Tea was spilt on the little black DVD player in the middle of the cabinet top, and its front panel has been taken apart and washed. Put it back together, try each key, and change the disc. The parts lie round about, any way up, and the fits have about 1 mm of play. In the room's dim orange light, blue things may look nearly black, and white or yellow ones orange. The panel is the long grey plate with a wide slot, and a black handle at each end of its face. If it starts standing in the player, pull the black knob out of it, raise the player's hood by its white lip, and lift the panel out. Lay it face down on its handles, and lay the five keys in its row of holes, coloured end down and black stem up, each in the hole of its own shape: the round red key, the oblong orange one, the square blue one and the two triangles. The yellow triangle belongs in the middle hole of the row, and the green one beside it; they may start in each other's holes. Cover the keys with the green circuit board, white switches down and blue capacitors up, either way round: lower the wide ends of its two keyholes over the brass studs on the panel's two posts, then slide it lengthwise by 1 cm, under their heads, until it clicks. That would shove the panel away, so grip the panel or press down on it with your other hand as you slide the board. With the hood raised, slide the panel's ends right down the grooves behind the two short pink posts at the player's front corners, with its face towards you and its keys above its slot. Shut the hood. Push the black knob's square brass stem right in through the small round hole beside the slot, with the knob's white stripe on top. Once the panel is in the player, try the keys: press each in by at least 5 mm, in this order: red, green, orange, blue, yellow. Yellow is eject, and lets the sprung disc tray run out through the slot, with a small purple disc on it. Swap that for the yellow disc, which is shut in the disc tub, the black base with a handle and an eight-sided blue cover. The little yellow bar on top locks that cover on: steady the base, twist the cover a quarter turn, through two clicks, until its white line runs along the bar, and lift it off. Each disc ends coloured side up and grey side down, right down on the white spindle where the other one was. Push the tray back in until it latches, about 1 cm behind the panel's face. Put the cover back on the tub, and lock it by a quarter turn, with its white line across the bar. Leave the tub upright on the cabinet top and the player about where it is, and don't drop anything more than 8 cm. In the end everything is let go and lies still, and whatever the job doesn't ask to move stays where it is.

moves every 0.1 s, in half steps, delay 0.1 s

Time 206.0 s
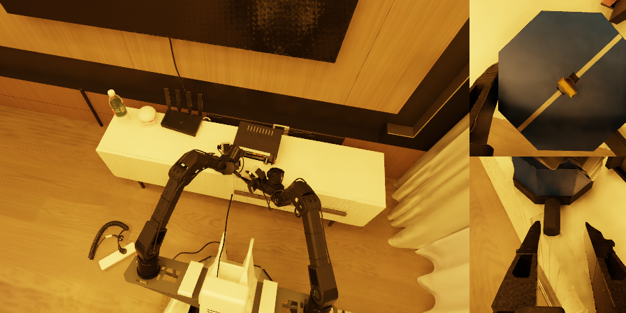C559 R512824419429535561565501576031 L493825436496581559600499509089

R493506498
R498506499
hold
hold
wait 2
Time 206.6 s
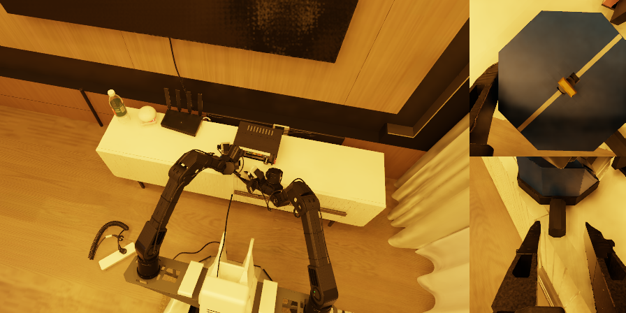C559 R511824419428535560565501576031 L493825436496581559600499509089

hold
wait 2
R491508506
R484516510500502500500
R484518510
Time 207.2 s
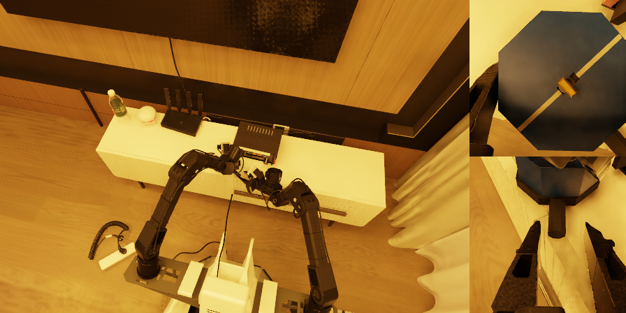C559 R510825419429535561565501576031 L493825436496581559600499509089

R483518506
R487516507
R489512505498502500500
R489512505
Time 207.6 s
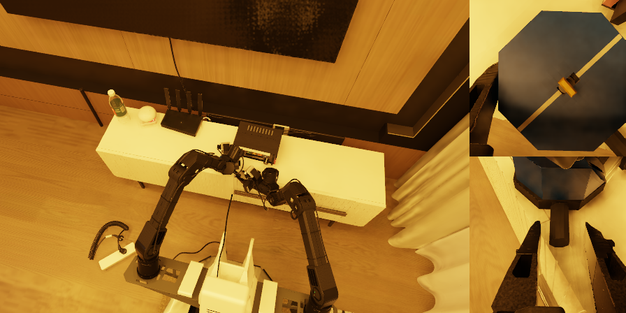C559 R508828421429535561565500576031 L493825436496581559600499509089

R489512505
R491508506
R493508506
R495504503500502500469
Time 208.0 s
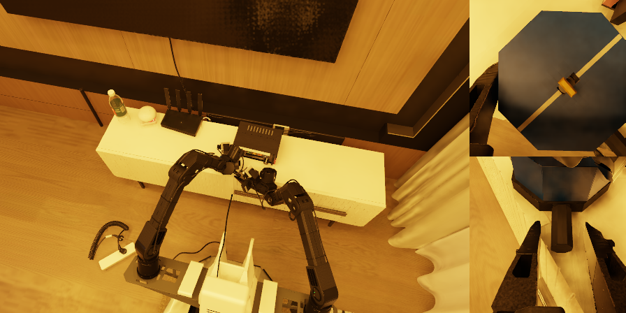C559 R506830422429536561566500575031 L493825436496581559600499509089

R496502501500502500469
R498500499500500500482
R500502498500500500485
R500502498498500500484
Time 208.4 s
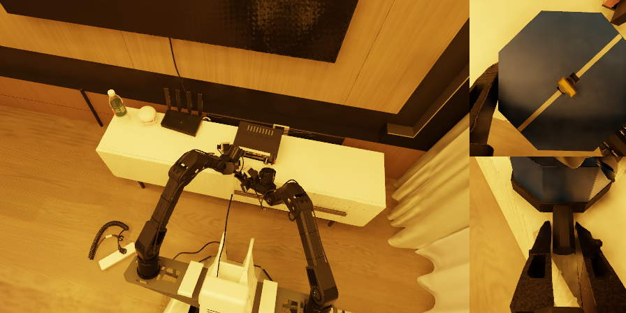C559 R505830423430536562566500575016 L492825436496581559600499509089

R500502498498500500484
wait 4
L500498502500516500490
L502496501500534500490
L502500500500540500490
L501500498500538500490
L501500498500538498490
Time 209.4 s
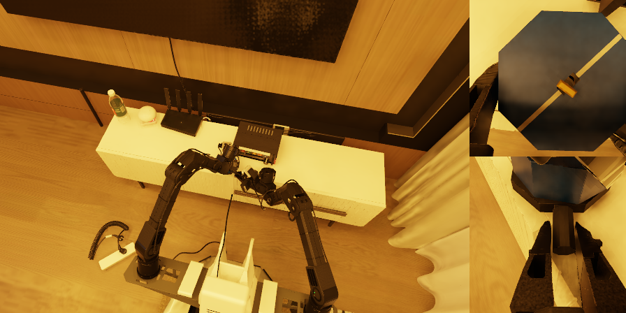C559 R505830423430536562566500575016 L493825436509581558599500486089

L500500498500538498490
L500500498502538500490
L500500498502538500490
L500500498500538500490
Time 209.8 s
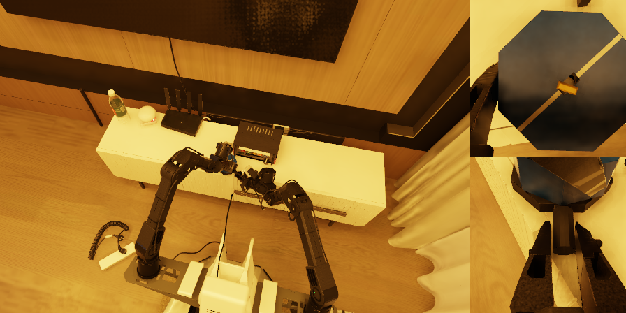C559 R505830423430536562566500575016 L494825436525580554591500458089

L498500499498538500490
L500500500500538500490
L500502498500538500490
L500502500500538500490
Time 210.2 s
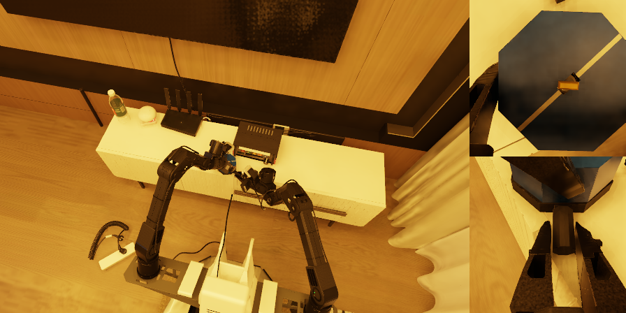C559 R505830423430536562566500575016 L494825435539580545575500434089

L500502500498538500490
L500502500498538500490
L500502500498538500490
L498502500500538500490
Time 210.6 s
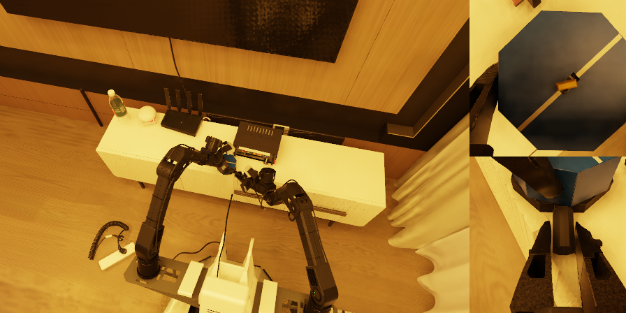C559 R505830423430536562566500575016 L494825435550580532553500415089

L500502500500540500490
L498502500498538500490
L499504502498538500490
L500504502498538500490
